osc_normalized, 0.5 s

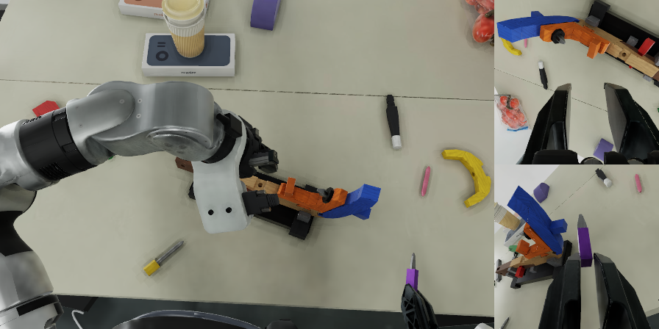R 162 -219 126, 95 15 -28, -6 -77 -64, 8. L 265 -6 218, 16 -44 -88, -8 89 -46, 24. Camera 62 -18 683, 41 6 -91, 14 -99 0

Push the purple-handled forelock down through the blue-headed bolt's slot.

[0.191, 0.416, 0.060, 0.275, -0.103, 0.197, 1.00, 0.000, 0.000, 0.000, 0.000, 0.000, 0.000, 0.42]
